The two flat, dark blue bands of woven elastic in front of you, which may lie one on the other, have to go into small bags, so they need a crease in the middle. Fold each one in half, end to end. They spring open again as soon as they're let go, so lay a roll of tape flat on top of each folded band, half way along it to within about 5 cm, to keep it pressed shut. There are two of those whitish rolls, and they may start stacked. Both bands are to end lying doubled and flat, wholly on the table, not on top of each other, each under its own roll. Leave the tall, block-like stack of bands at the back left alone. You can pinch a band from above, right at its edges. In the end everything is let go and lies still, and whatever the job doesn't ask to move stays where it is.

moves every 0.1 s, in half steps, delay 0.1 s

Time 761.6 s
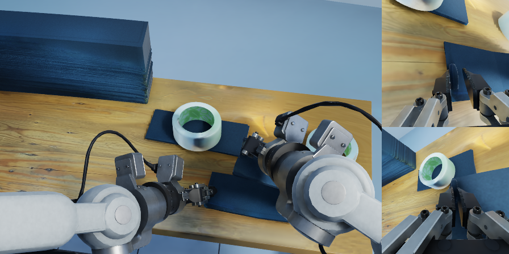C549 R524668382477565572583552480009e615630271 L511699378554565553583447480018e398606302

R460572502503498512492 L462484499501498486500
R470578501499500512492 L452484500499494484500
R470576501499498508492e482556500 L466474493499498490481
R474576502e478554500 L477464488500500498481
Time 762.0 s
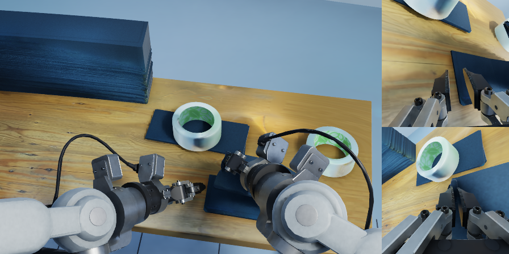C549 R518681384472562573579558482009e612638272 L504696378559560555578440481015e392607297

R482562498 L489462493502500500489
R488548499 L513464489
R492548499 L530466483
R494542497 L558478479
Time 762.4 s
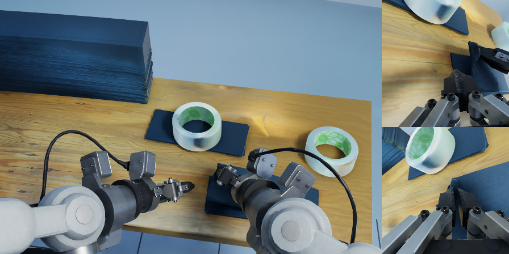C549 R515691384470561573579559483009e609645272 L503691376558560555578440482000e389606294

R498528498 L570498482
R498514500 L568512480
R498510500 L539510487
R496508498 L514518495
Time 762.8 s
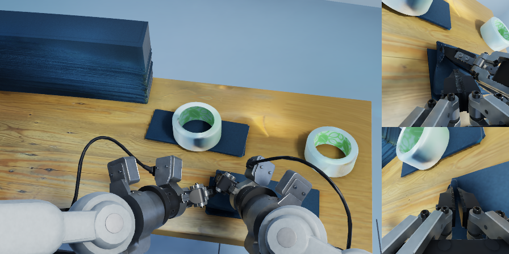C549 R514696384471561573579559482009e609647272 L515691372559559555578440481000e395606300

R496508498 L502530500
R496508498 L502534500
R496508498 L500528500e502522504
R496508498 L500520502e500520502
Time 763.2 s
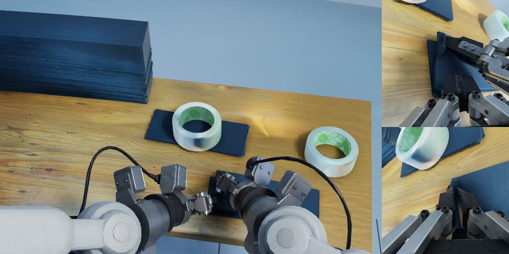C549 R514696384471561573579559482009e609647272 L516697372559559555578440481000e397608302

R498508498 L500516502
R498506498 L500514504
R498504498 L498518502
L496522502
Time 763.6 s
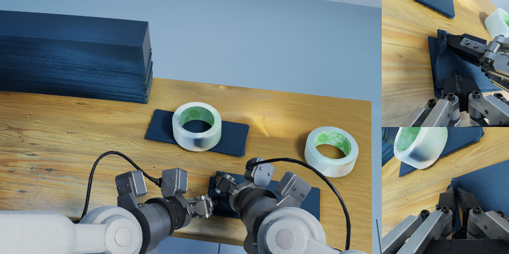C549 R514697384471562573579559482009e608647272 L516698372560558555577439481000e397610302

L496524500
R496500498 L494522499
R496498498 L492518499
R496498498 L492518499
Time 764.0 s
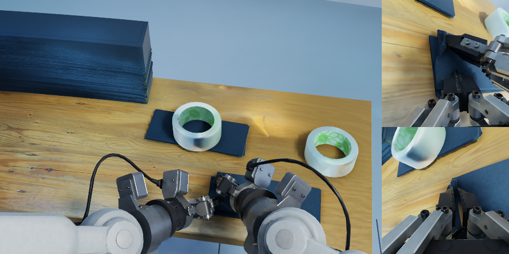C549 R515697384471562573579559482009e608647272 L517699372560558555577439480000e398611303

R494498497 L492518497
R494498497 L492518497
R496498498 L492518497
R496498498 L492518497
R494498497 L492518497
R494498497500500500516 L492518497
R496498498500500500516 L492518497
R496498498500500500513 L492518497
L492518497
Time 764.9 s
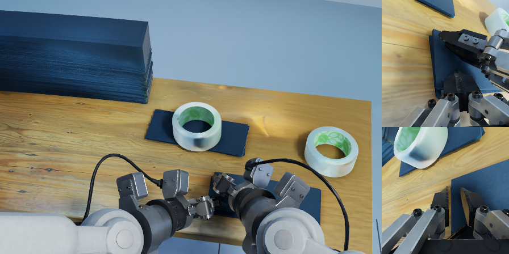C549 R514697384471561573579559482022e608647272 L517699372560557556577439480000e398611303

L492518497
L492516497
L492516497
R507494493 L492518497
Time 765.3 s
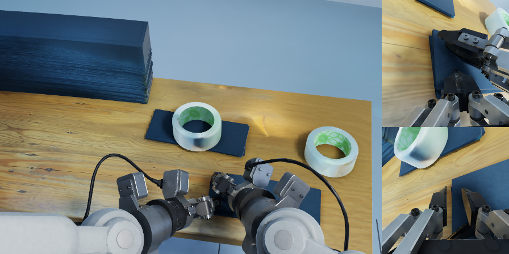C549 R514697384471561573579559482022e609647271 L517699373560557556577439480000e398611303

R515484487 L492518497
R534462475500500500506 L492516497
R547440468500500498506 L490516497
R564430486501498492513 L490516497
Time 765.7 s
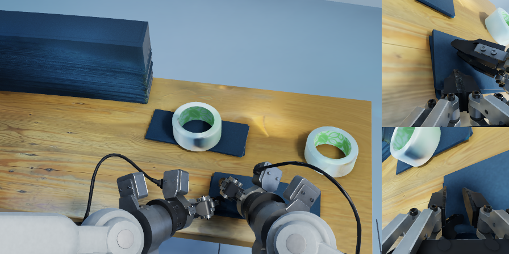C549 R521694379473564572580557479027e613644268 L517699373560557556577439480000e398611303

R572432502501494486510 L490516495
R600444525500494478515 L492516495
R615454536498494472510e521464486 L492516495
R627466545497496468507e515472491 L490518495
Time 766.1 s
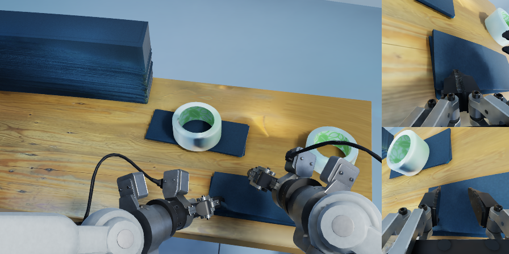C549 R539685380479570568589543483043e620636263 L517699373560557556577439480000e398611303

R629476545497496468500 L490518495
R629480545497496470500 L490518495
R631486544495496469500 L490518495
R623490541497496470500 L492518495
